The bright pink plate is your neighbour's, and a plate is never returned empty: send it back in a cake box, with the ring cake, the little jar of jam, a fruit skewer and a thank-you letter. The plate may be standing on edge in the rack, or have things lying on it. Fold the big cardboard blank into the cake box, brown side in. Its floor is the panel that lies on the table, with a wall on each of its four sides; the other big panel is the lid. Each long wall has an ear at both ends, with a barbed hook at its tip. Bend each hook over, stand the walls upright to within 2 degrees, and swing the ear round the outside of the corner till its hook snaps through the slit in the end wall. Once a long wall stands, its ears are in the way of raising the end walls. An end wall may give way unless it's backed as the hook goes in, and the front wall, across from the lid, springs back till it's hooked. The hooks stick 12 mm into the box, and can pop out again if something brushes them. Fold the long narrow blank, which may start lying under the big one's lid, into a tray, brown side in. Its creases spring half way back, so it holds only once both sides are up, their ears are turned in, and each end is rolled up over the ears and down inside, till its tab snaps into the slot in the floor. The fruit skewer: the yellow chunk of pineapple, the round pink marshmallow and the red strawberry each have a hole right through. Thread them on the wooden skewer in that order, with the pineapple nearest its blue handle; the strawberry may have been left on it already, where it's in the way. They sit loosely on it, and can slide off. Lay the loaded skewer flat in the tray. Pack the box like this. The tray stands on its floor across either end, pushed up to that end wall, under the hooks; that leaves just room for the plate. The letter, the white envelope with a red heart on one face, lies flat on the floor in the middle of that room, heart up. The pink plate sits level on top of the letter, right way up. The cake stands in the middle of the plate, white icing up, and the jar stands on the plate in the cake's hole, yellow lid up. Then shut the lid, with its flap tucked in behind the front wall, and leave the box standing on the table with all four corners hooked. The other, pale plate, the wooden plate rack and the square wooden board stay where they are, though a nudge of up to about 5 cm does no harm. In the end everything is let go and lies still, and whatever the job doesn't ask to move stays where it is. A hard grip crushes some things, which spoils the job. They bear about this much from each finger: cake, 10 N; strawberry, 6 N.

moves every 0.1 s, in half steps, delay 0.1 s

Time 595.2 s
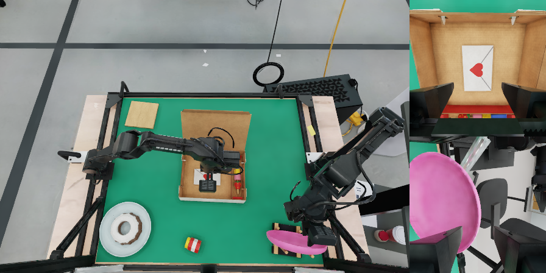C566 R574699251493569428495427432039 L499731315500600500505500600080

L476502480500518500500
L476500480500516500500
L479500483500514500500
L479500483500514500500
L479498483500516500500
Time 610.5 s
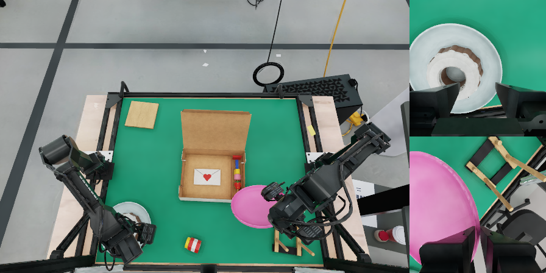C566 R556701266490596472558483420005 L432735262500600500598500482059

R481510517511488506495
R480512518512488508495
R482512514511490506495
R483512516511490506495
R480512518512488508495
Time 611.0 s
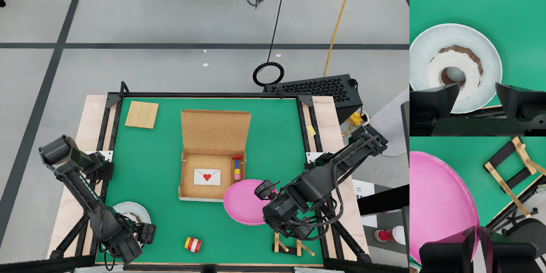C566 R552704270488597480566493425005 L432735262500600500598500482059

R478512521512488508495
R479512516511490506495
R481512517511490506495
R480510518512488508495
R478512519512488508495
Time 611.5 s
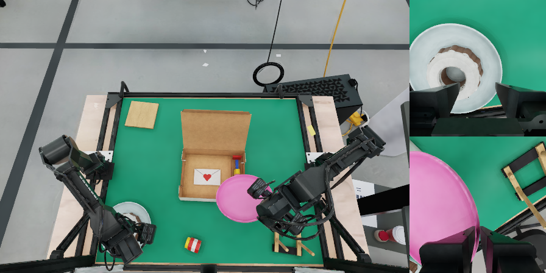C566 R547706274483598488573504432005 L432735262500600500598500482059

R480512518510488509495
R480512520510490507495
R480512520511490506495
R478512521512488508495
R478514521512488508495
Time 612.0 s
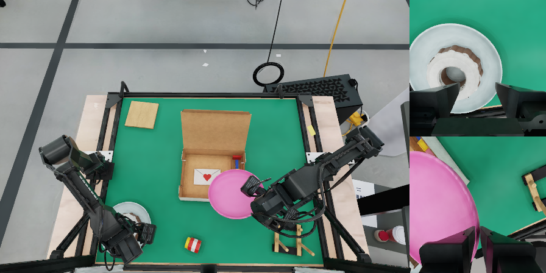C566 R542709279478597495579514440005 L432735262500600500598500482059

R488508512508492503495
R488506512508494503495
R483508516509492505495
R478510519510490507495
R478512521510490507495
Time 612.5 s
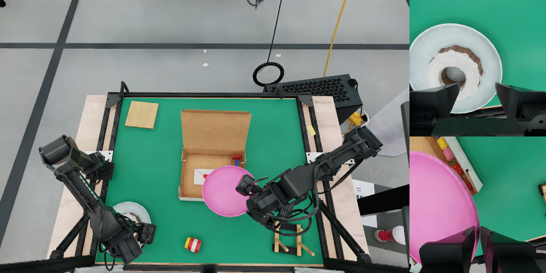C566 R538712283474597500582522448005 L432735262500600500598500482059

R486508513509492505495
R486508513509492505495
R483508516510490507495
R480510520510490507495
R478510521511490506495
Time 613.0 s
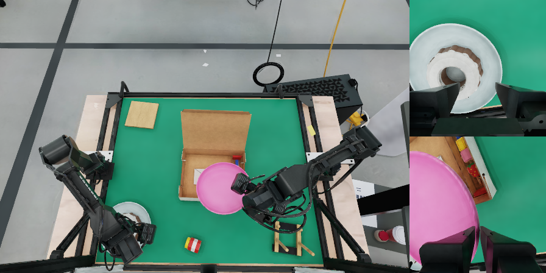C566 R534714287469595505585530457005 L432735262500600500598500482059

R483508516509492505495
R485510515508492503495
R484510518509492505495
R481510522510490507495
R480512520511490506495
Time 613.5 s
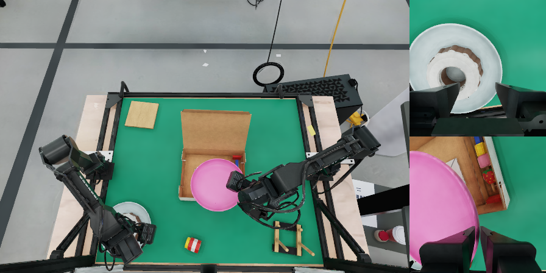C566 R529716292465593509587536466005 L432735262500600500598500482059

R482508519509492505495
R484508518505496502495
R484512518503496501495
R483512521
R483510521
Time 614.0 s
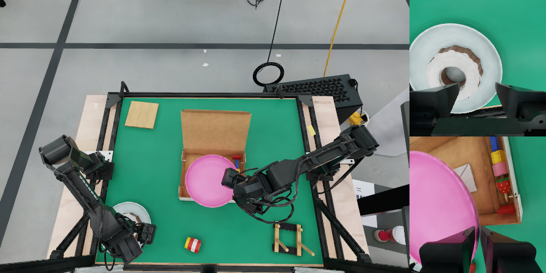C566 R525719297461592511587540471005 L432735262500600500598500482059

R484510518503498501495
R485508515
R489508514
R495508513
R499512513
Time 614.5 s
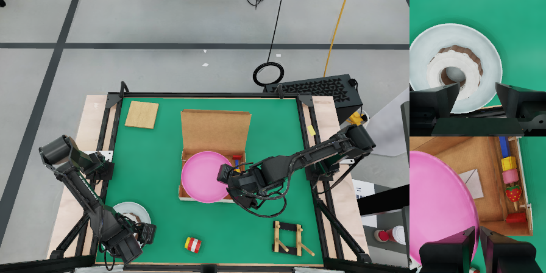C566 R522721301461591512587541472005 L432735262500600500598500482059

R500512511
R500508511
R500508511
R500508509
R499508507
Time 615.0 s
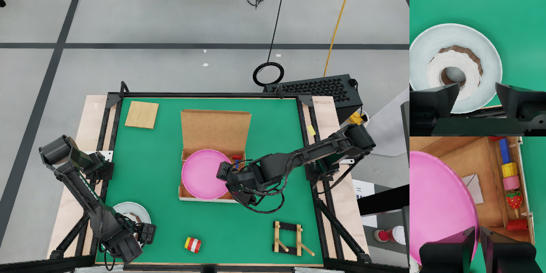C566 R522723304461591512587541472005 L432735262500600500598500482059

R499506507
R499506507
R501508508
R501506506
R501506506
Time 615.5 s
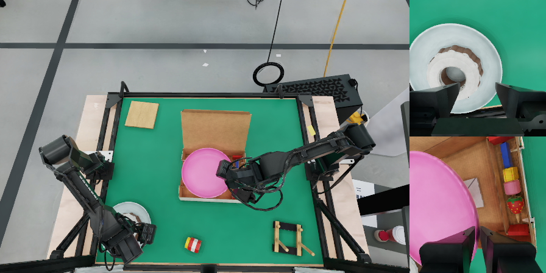C566 R522724306461591512587541472005 L432735262500600500598500482059

R501504506
R501506506
R499506507
R499506507
R499506507
